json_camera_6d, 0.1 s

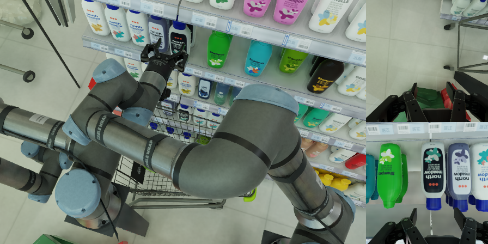R -36 -256 1005, 29 -79 55, -96 -27 12, 75. L -596 207 1498, 0 35 94, 99 13 -5, 62. Camera 1022, 0 -38 -92
{"right": {"position": [-0.036, -0.256, 1.005], "rotation": [-0.055, 0.557, 0.829, -0.956, -0.270, 0.118], "gripper": 0.075}, "left": {"position": [-0.596, 0.207, 1.498], "rotation": [0.138, -0.928, 0.347, 0.990, 0.128, -0.051], "gripper": 0.062}}

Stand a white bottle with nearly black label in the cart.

{"right": {"position": [-0.026, -0.284, 1.019], "rotation": [-0.057, 0.558, 0.828, -0.956, -0.270, 0.116], "gripper": 0.075}, "left": {"position": [-0.596, 0.207, 1.498], "rotation": [0.139, -0.927, 0.348, 0.990, 0.129, -0.051], "gripper": 0.062}}
